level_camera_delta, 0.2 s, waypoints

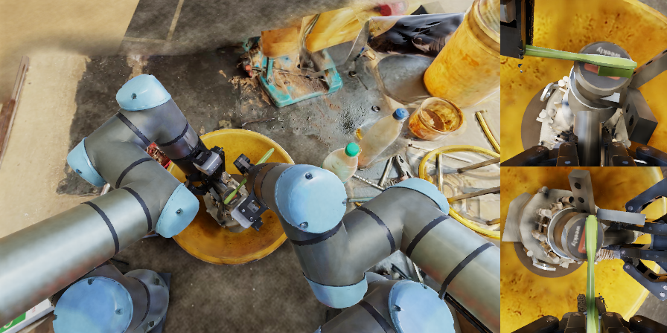R 3 550 211, -24 87 43, -70 -46 55, 10. L -82 620 206, 33 91 -24, -58 0 -81, 21. Camera 747, 0 92 39, 100 0 0

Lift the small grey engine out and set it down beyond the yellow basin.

R516499520503501499490 L500500500500500500479
